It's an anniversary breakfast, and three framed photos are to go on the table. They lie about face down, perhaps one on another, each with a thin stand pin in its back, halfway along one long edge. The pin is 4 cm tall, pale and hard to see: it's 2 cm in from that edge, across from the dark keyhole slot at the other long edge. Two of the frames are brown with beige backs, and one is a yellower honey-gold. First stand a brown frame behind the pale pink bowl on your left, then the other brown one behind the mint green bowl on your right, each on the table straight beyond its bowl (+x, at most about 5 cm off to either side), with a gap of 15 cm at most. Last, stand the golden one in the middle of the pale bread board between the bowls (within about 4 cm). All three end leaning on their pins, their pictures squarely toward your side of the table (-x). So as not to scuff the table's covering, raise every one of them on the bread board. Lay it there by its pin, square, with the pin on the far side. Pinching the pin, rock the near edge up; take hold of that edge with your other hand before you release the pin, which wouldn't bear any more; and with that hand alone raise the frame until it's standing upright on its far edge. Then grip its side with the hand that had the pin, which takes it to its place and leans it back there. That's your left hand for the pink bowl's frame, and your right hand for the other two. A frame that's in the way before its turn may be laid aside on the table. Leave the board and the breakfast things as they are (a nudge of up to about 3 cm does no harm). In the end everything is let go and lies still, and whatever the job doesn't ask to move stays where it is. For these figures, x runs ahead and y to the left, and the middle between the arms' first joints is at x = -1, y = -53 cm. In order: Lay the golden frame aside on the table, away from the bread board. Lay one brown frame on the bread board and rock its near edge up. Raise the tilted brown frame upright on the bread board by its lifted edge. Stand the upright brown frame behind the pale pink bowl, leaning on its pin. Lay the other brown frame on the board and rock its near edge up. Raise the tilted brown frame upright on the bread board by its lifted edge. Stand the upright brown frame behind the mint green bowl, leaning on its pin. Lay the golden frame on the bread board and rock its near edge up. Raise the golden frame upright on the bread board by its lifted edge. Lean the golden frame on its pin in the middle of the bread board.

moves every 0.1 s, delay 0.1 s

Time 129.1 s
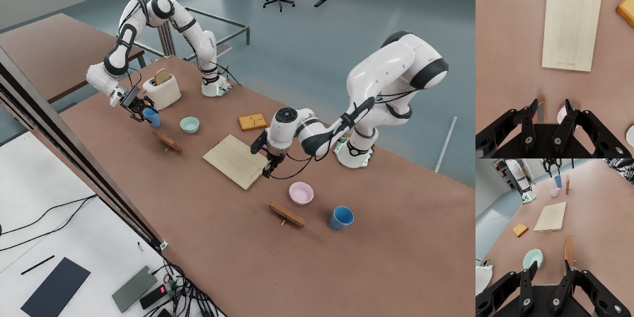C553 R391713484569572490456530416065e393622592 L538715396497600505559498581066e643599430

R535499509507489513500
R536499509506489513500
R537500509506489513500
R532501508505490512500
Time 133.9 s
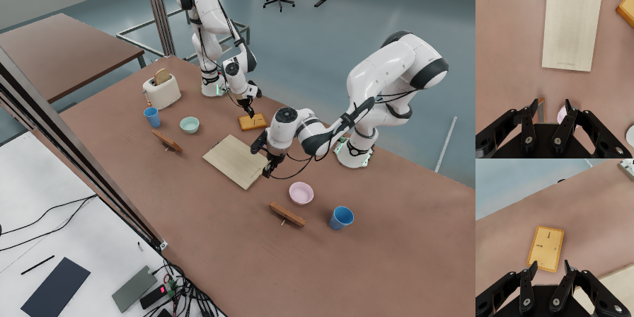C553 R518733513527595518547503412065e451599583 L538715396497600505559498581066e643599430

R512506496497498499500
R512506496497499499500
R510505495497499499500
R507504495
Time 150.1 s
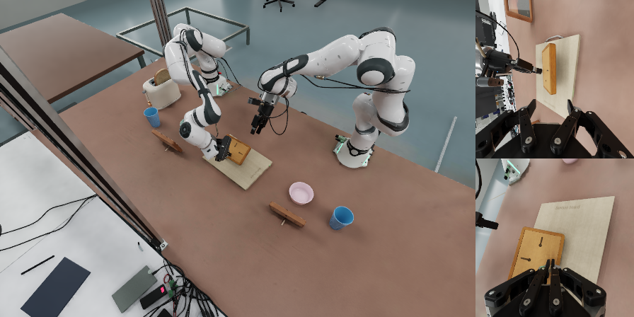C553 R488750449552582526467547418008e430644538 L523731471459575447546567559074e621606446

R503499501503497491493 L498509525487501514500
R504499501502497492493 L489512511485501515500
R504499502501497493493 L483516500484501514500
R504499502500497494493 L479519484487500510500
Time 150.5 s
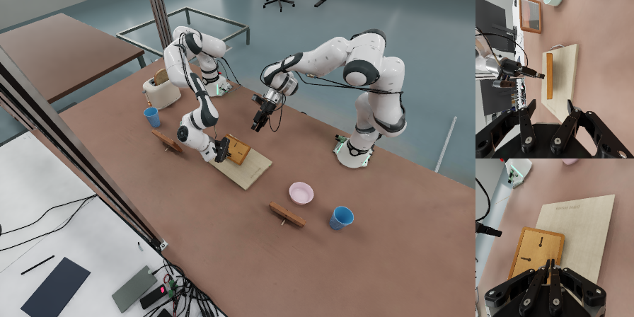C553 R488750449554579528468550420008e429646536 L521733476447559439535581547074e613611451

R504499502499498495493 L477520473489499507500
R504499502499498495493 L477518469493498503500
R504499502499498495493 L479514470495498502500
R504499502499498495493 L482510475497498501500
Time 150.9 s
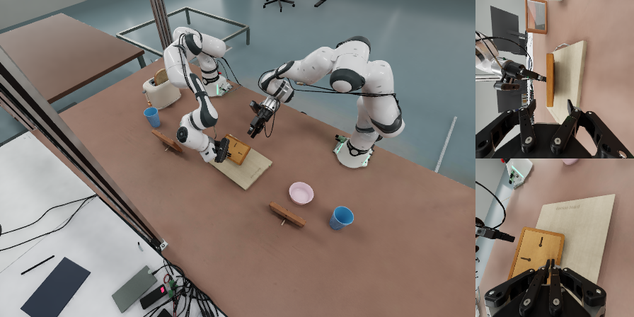C553 R488750449554579528469550420008e429647536 L515740469444550434530586541074e605618452

R504499502499498495493 L485507479
R504499502499498495493 L490505485
R504499502499498495493 L492504487
R504499502499498495493 L494504489
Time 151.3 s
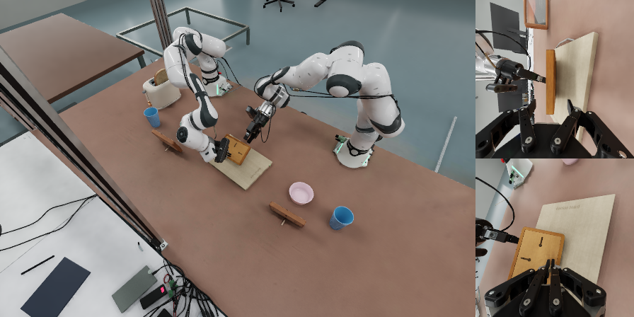C553 R488750449554579528469550420008e429647536 L511742464444549433528587540074e602620450

R504499502499498495493 L494504490
R504499502499498495493 L495503491
R504499502499498495493 L495504491
R504499502499498495493 L495504491
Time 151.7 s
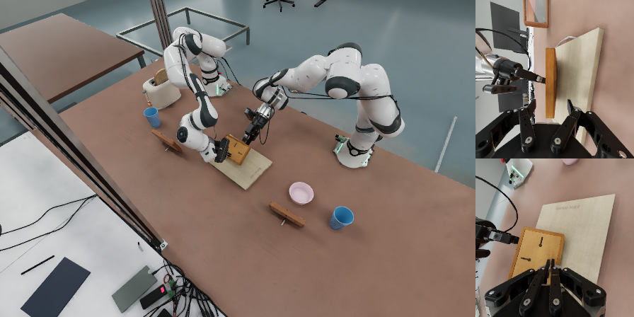C553 R488750449554579528469550420008e429647536 L509744462444548433528588539074e601622450

R504499502499498495493 L495504491
R504499502499498495493 L497504492
R504499502499498495493 L498503494
R504499502499498495493 L499501495
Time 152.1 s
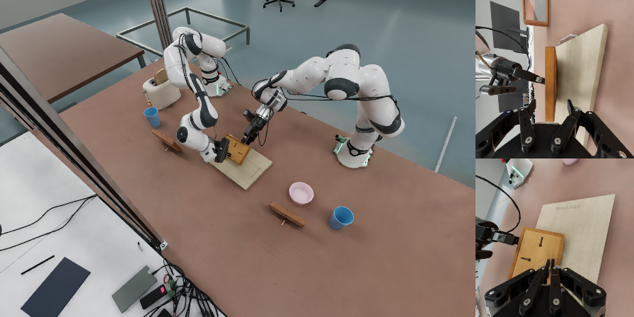C553 R488750449554579528469550420008e429647536 L507745460444548432528588539074e600623449

R504499502499498495493 L500500496
R504499502499498495493 L500500497
R504499502499498495493 L501500497
R504499502499498495493 L501500497
R504499502499498495493 L501500497
R504499502499498495493 L501500497
R504499502499498495493 L501500497
R504499502499498495493 L501499497
R504499502499498495493 L501499497
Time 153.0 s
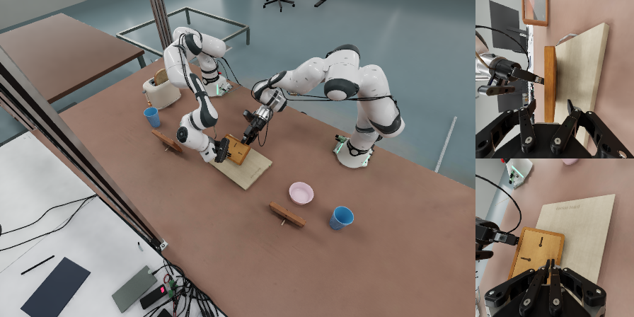C553 R488750449554579528469550420008e429647536 L507745460444548432528588539074e600623449

R504499502499498495493 L501498498
R504499502499498495493 L501498500
R504499502499498495493 L501498501
R504499502499498495493 L501498501
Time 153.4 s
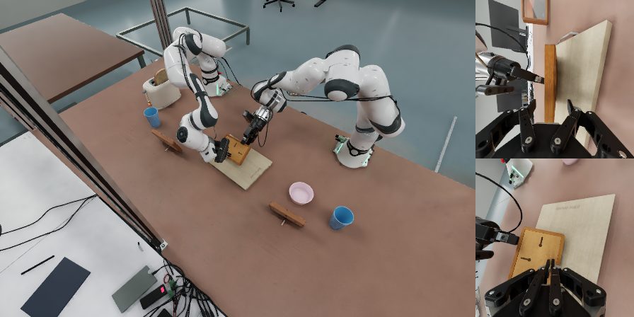C553 R488750449554579528469550420008e429647536 L507746459444549433528587540074e600623448

R504499502499498495493 L501498501
R504499502499498495493 L501497499499501499460
R504499502499498495493 L500496498499501499460
R504499502499498495493 L500497497499501499460
R504499502499498495493 L500497497499501499460
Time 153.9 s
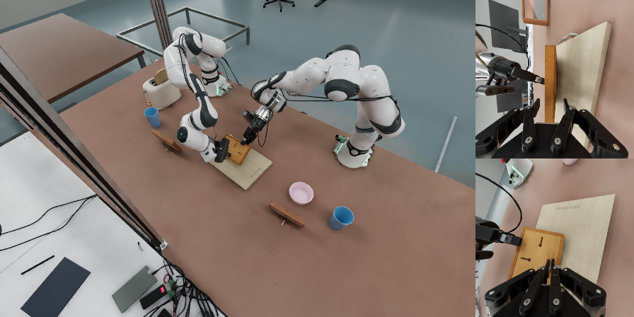C553 R488750449554579528469550420008e429647536 L507745459444549433528587540043e600623448

R504499502499498495493 L500497498499501499460
R504499502499498495493 L501497499499501499468
R504500502499498495493 L502498500500501499478
R504500502499498495493 L502498500500501499478
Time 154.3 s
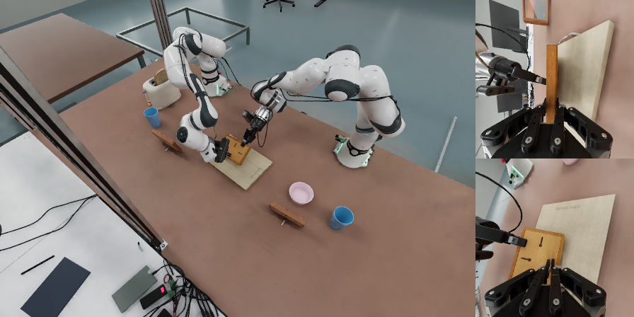C553 R488750449554579528469551420008e429647536 L506745459444548433528587540023e600623448

R504499502499498495493 L502498500500501499478
R504499502499498495493 L502498500
R504499502499498495493 L502498500
R504499502499498495493 L502498500
R504499502499498495493 L502498500
R504499502499498495493 L502498500
R504499502499498495493 L502499500
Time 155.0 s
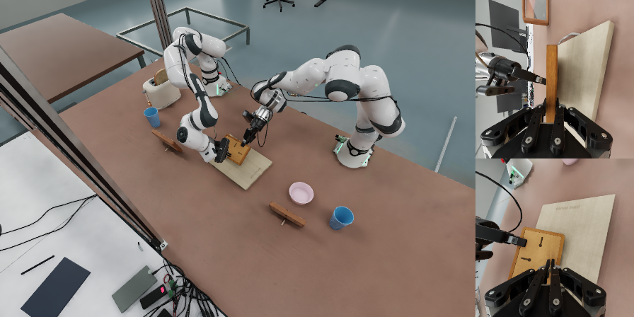C553 R488750449554579528469551420007e429647536 L506745459444549433528587540023e600623447

R504499502499498495493 L502499500
R504499502499498495493 L502499500
R504499502499498495493 L502499500
R504499502499498495493 L502499500
R501497500499498495540 L502499500
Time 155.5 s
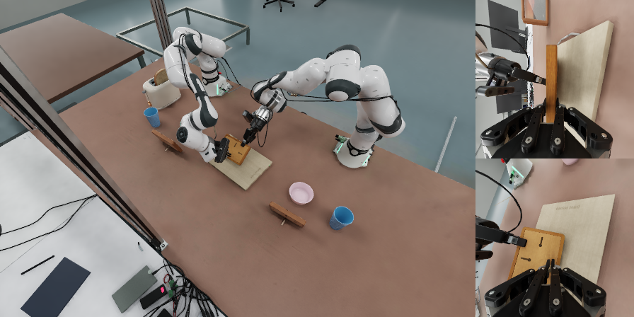C553 R488750448554579528469551420008e429647536 L506745459444549433529587540023e600623447

R497495498499498495540 L502499500
R488486497499498495540 L502499500
R481474495498497495540 L502499500
R475461498497497495540 L501498499
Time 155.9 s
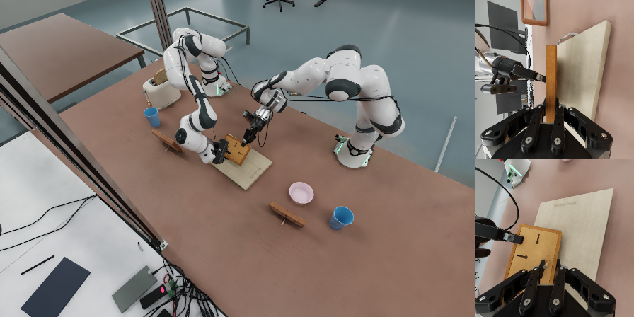C553 R485752448554579529468551420044e428648536 L507745459444549434530587540023e600622447

R470453502496498495540
R467452514493500495530 L497496499502499499490
R466452525491501496518 L495494499505499496490
R477458528492501496506 L495493499505499496490
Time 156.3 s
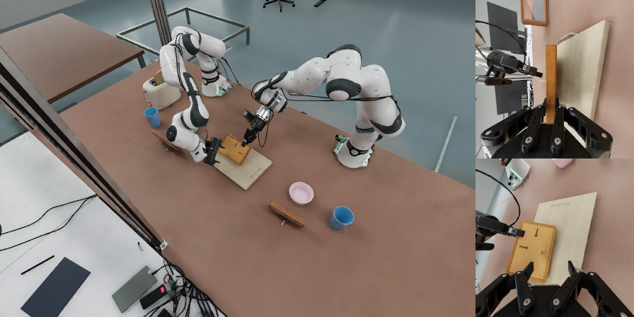C553 R476747446555579525466549420083e425645538 L507745459444550434530587540023e601622447

R479461536489503497500 L495491495509498494490
R480463540486505497500 L496488491511496492490
R486468537487504498500 L497489492510496493490
R486471537488503499500 L496488490512496492490
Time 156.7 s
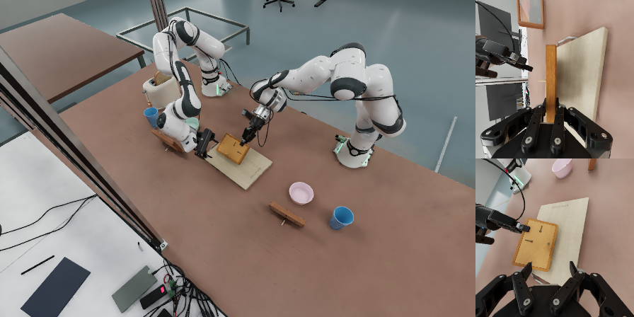C553 R467739451558580513462541417086e418633549 L505743459446559440537581546023e604619444

R489475533489503499500 L495488489513495490490
R493476528488503499500 L494487488515495489490
R493478526488504499500 L492486487517495488490
R493479525487504499500 L489487485518496488490
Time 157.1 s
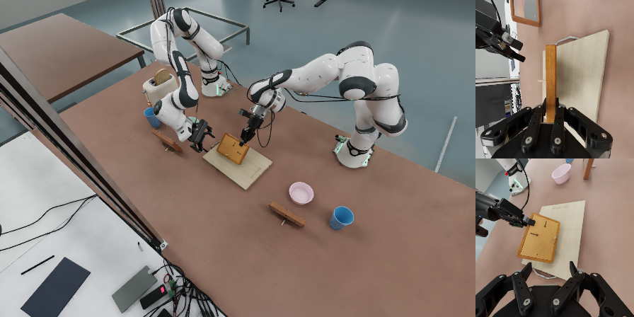C553 R464736456559581502458533416086e416623558 L504740456453572448545570556023e609615439

R492479525487504499500 L488487485518496487490
R493480524487504500500 L486489486518496488490
R493482523488504501500 L485490486518495488490
R494483522488504501500 L484491487518495488490
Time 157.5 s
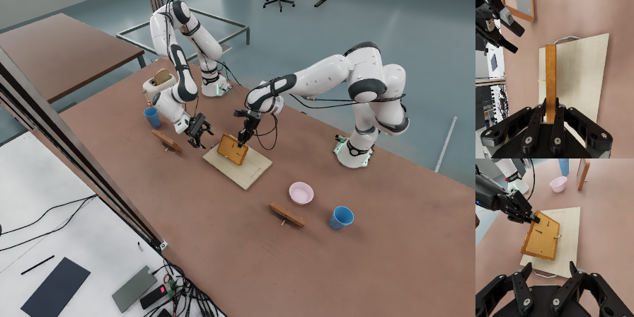C553 R461733458561579490453525415086e415618565 L503738452463585461553553566023e613614433

R495485521488504501500 L483492488518496488490
R495486520488504501500 L480493490519496488490
R495487520488504502500 L478496492520496487490
R495489519488504502500 L477500493521496487490
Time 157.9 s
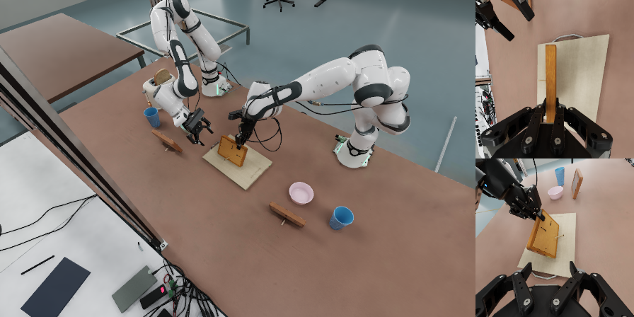C553 R461731460562576478449517416086e414614571 L501734447474593473558537572023e614614427

R496491518488504502500 L478503492521496487490
R498494516489504502500 L479505493520496487490
R500498514490504502500e507487517 L480505495519496487490
R502500511490504502500e503492513 L482504497518496488490
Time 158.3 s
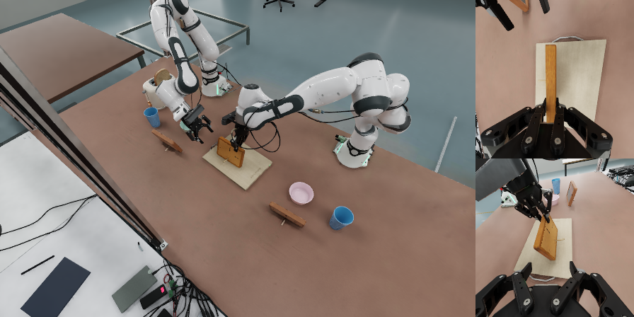C553 R460730461561572466444509418086e413613575 L498734443484598486561520577023e612619420

R504501509490503502500 L483503499517496489490
R509507504492502502500 L485503500515496491490
R515513499494501501500 L487503501514496492490
R519518494495500500500 L490502502512496493490
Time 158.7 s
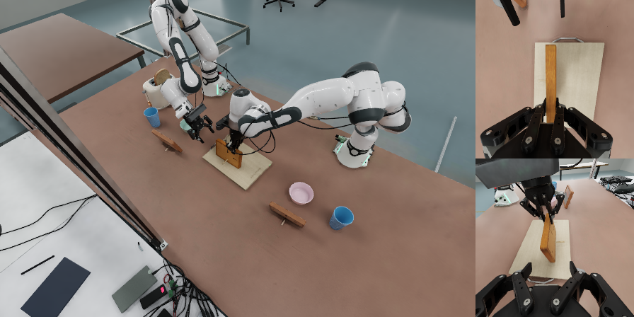C553 R462732461558571460441503419086e412613575 L495734441491599495561510578023e609624416

R521519491496500499500 L492502503511496493490
R517516492497499499500 L494502504510497494490
R514512491 L495502505509497495490
R509507490497499500500 L495502505508497496490
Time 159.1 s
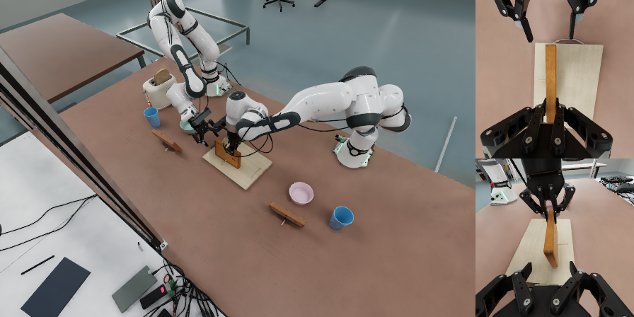C553 R468739460558570459441503420086e409619570 L494735440493600499562505579023e608627414

R507504491497499501500 L496502505507496496490
R506503492497499501500 L497502505507496496490
R505501494497499501500 L497502505507496496490
R504501495497499501500 L497502505507496496490
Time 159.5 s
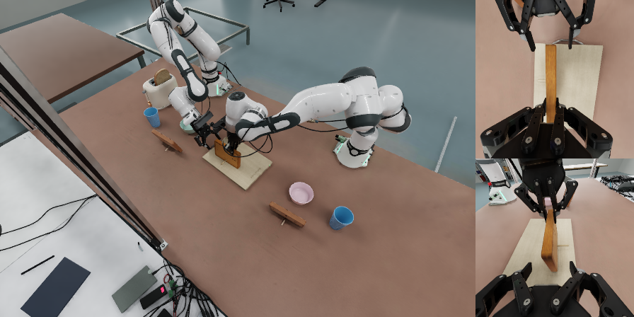C553 R470742458559570459440503420086e408622566 L494735440493600499562505579023e608627414

R504501495497499501500 L497502505507496496490
R505501495497499501500 L497502505507496496490
R505501495497499501500 L496502504506497497490
R504500496497499501500 L495502502505498498490
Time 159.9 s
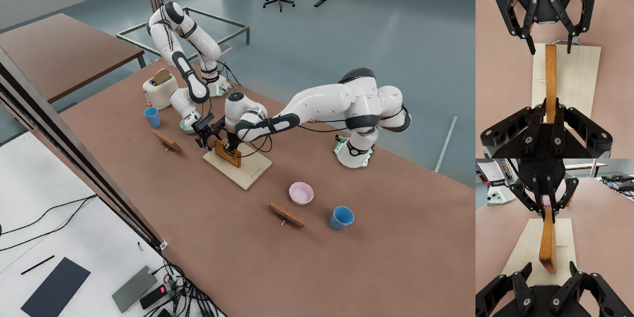C553 R471743457558570459440503420086e408623565 L494735441496600502560501580023e607628414

R502498497497498501500 L496502501503499499490
R500496498497498501500 L498502501
R499495499497498501500 L499502501
R499494499497499501500 L500502501
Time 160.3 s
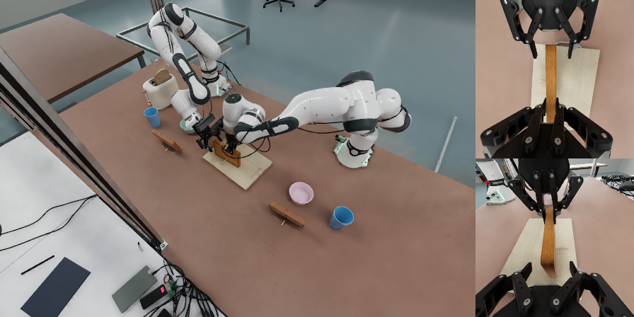C553 R472744456559570458440503420086e408625563 L493735441497600504559499581023e606630412

R500494500497498501500 L500502501
R500494500497498501500 L500502501
R500494500497498501500 L500502501
R500494500497499501500 L500502501
R500494500497499501500 L500502501
R500495500 L500502501
R500495500 L500502501
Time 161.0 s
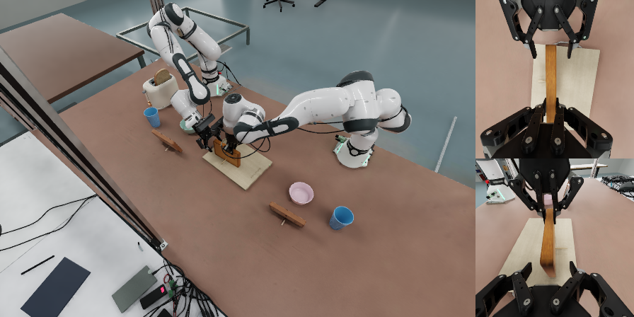C553 R472744456558570458441502420086e408625563 L493735441497600504559498581023e606630412

R500495500 L500502501
R501495500 L500502501
R501495500 L500502501
R501495500 L500502501
R501495500 L500502501
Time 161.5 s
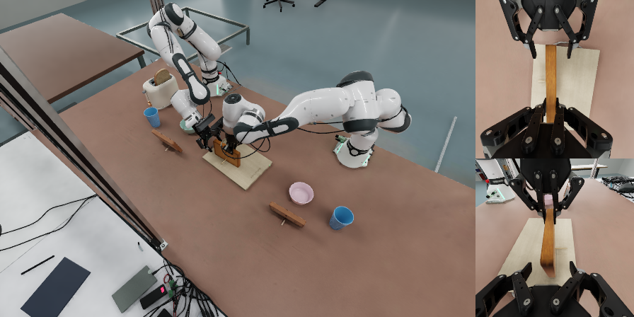C553 R472744456558570458441501419086e408625563 L493735441497600505559498581023e606630412

R500495501499500500460 L500502501
R500495501499500500460 L500502501
R499496501500500500460 L500502501
R498497501500500500460 L500502501
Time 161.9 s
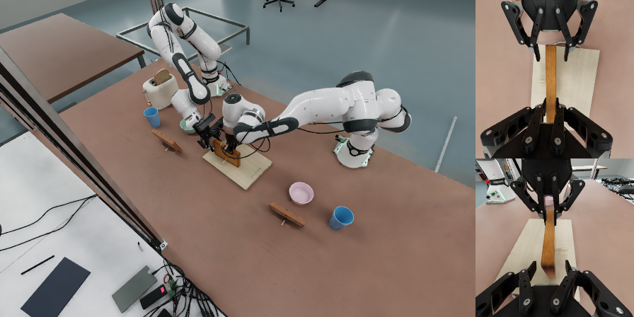C553 R472743455558569457441500419054e408624563 L493735441497600505559498581023e606630412

R498497501500500500460 L500502501
R498497502500500500460 L500502501
R498498502500500500472 L500502501
R498498502500500500478 L500502501
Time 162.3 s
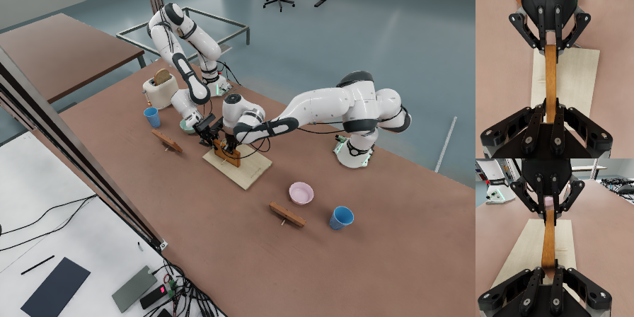C553 R472743455558569457441500419023e408624563 L493735441497600505559498581023e606630412

R498498502500499500478 L500502501
R498497502500499500478 L500502501
R498497502 L500502501
R498498502 L500502501
R498497502 L500502501
R498497502 L500502501
R498497502 L500502501
R498497502 L500502501
R498497502 L500502501
R498497502 L500502501
R498498502 L500502501
R498498502 L501502501
R498498502 L501502501
R499498502 L501502501
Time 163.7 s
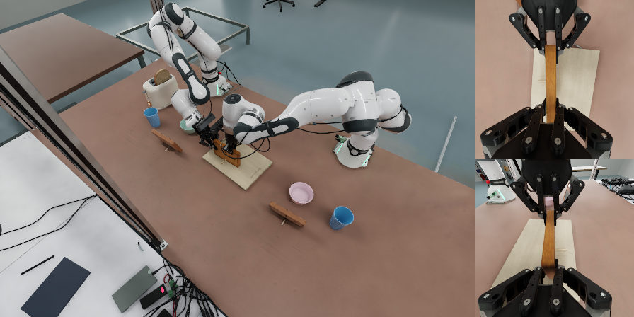C553 R472743455559569458441500419023e408624564 L493735441497600505559498581023e606630412

R499498501 L501502501
R499498501 L501502501
R499498501 L501502501
R499498501 L501502501
R499498501 L501502501
R499498501 L501499500500500500540
R499498501 L501497500500500500540
R499498501 L502486499500500500540
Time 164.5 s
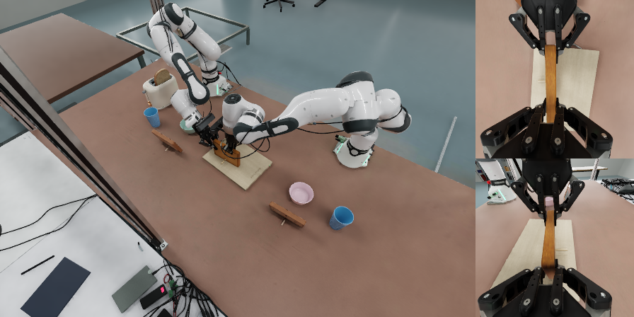C553 R472743456559569458441501419023e408624564 L493735442497600506559497581033e606630412

R500498501 L502474497499500500534
L502457494498500501522
L504445489497500501510
R502493501 L519444482496500500500
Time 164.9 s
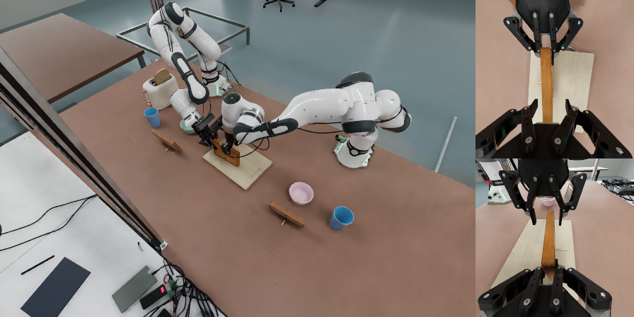C553 R471743456559569458442500419023e408624564 L492731444497599510559494580067e607630412

R502487501 L533448476495500500500
R502486501 L535459475494500500500
R506485503 L545469474493500500500
R511486506 L553475474492500500500
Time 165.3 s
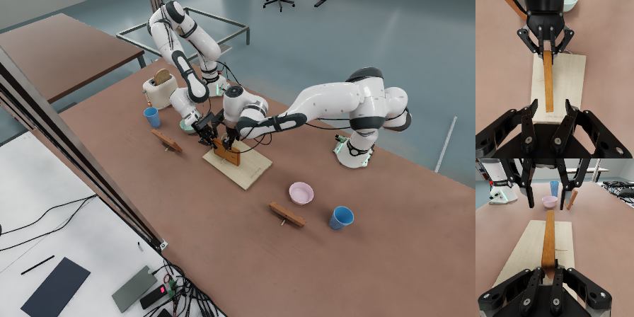C553 R472739455559569458443499418023e409622565 L497720441497599512559492580067e613624411

R513490508502503500490 L550480477492500500500
R519495512502503500490 L552481475492499501500
R522499514503503500490 L555481474491499501500
R517501511502503501490 L545485477491499501500
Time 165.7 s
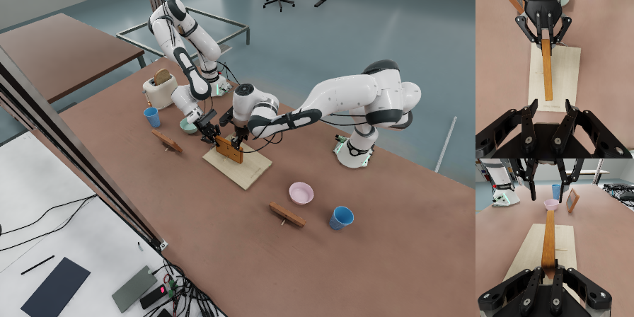C553 R477736457560568458443499417023e411620566 L507715438497599513560491579067e623617410

R518503510502503501490 L544488476490499500500
R520503509502504501490 L542490477490499500500
R525505509502504500490 L538491479491499500500
R529506509503504500490 L536492478491498500500
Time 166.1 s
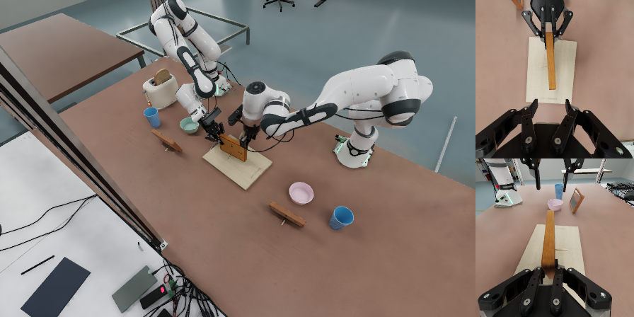C553 R482737460560569459444500417022e412619566 L516712436497599513561491579067e632611412

R523506506502504499490 L529495479491498500500
R515511500506504496490 L524498481490498499500
R507515494509504493490 L521500483490498499500
R502515492509504493490 L517501485491498499500
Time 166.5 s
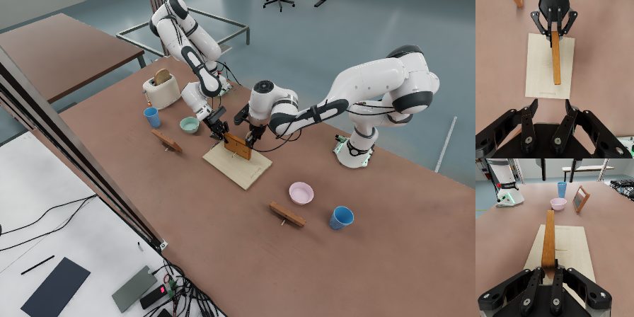C553 R487738463560570461443503418022e413620565 L521710434497599513560492579067e638607414

R500515488510503492490 L515501485491499500500
R500512487510503493490 L514501485491499500500
R502510488508502494490 L513501485491499499500
R502509489508502495490 L512502485491498499500
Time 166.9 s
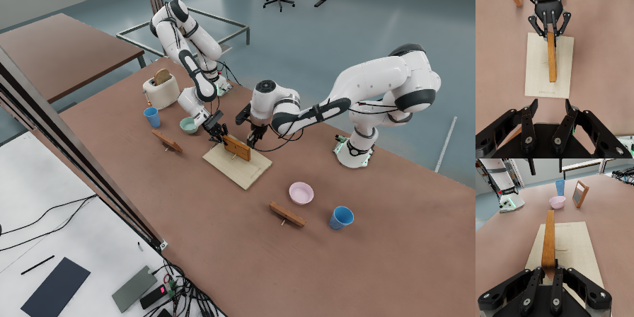C553 R485741461565568466443515419022e414621562 L522709434496599513561492579067e639607415

R503509490509501495490 L511502485491498499500
R502508491510501494490 L511502485491498499500
R501508491511501494490 L511502485491498499500
R500507491510501495490 L511502485491498499500
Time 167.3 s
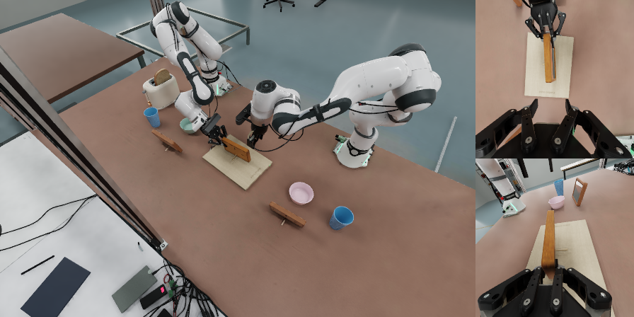C553 R485742460569566471444524421022e415622561 L522709434496599513560492579067e639606415

R501508492509501496490 L511502485491498499500
R502508494508501497490 L509501486491498499500
R503509495507501497490 L506499488491499500500
R503510496506500498490 L503496490492500500500
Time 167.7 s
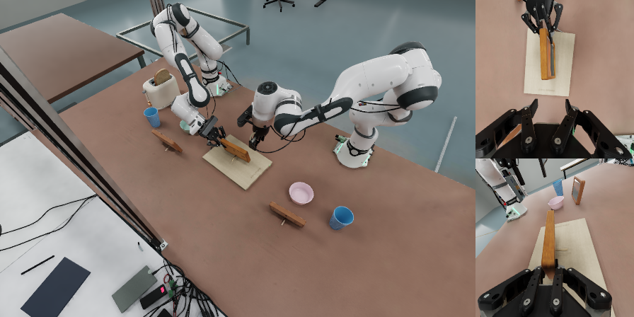C553 R484741458572564475445532423022e415622560 L525711432497599511559493580067e640605416

R503510497504500499490 L500494492493500501500
R504511497504500500490 L499494493494500501500
R504511497503501500490 L499494494495500501500
R505511498503501500490 L499495494495500500500
